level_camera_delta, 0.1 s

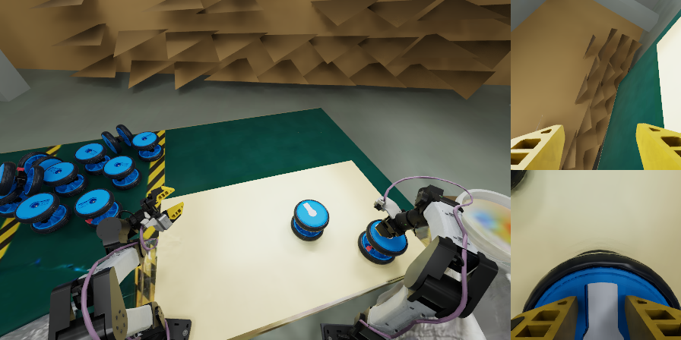R 488 708 384, -20 93 31, 83 -1 56, 34. L -245 558 395, 78 -13 61, 39 87 -31, 53. Camera 842, 1 73 68, 100 -2 0

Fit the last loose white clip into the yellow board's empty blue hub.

R494484490497500502499 L500500500500500500501
